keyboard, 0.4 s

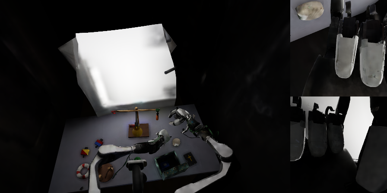R 162 986 617, -99 17 4, -5 -3 -100, 38, tips 43 99 67, 46 35 74, 27 72 3, 40 72 -13, 54 69 -27. L 84 1127 512, 0 100 0, 62 0 79, 67, tips 29 -109 70, 24 -18 73, 28 -67 7, 43 -64 -4, 59 -60 -15. Camera 1175, -2 76 65, 100 3 0

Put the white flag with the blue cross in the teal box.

R> z6 L> f2 w11 z6
